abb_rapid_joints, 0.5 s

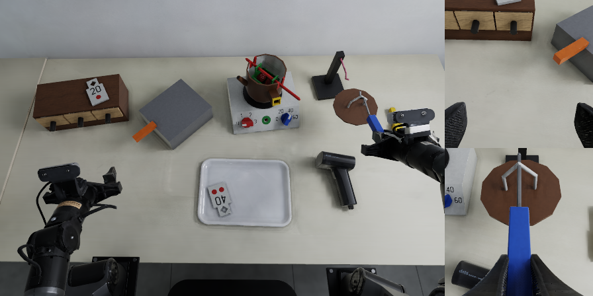R joints -13 76 -47 42 35 -59, 342 -348 197, 68 14 -72, 18 -98 -2, 18. L joints 10 40 -18 -9 22 9, 222 342 179, 78 14 -61, 18 -98 1, 92. Camera 0 -1 855, 41 5 -91, 5 -100 -3
T_ROB_R: MoveAbsJ [-13.4,76.1,-46.9,41.9,34.5,-59.3], vmax, fine, tool0;
T_ROB_R: g_MoveTo 17.8;
T_ROB_L: MoveAbsJ [10.5,40.2,-18.2,-8.9,22.3,9.2], vmax, fine, tool0;
T_ROB_L: g_MoveTo 91.5;

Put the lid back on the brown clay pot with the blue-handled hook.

T_ROB_R: MoveAbsJ [8.9,72.3,-53.8,16.4,35.3,-21.8], vmax, fine, tool0;
T_ROB_R: g_MoveTo 0.0;
T_ROB_L: g_MoveTo 91.7;
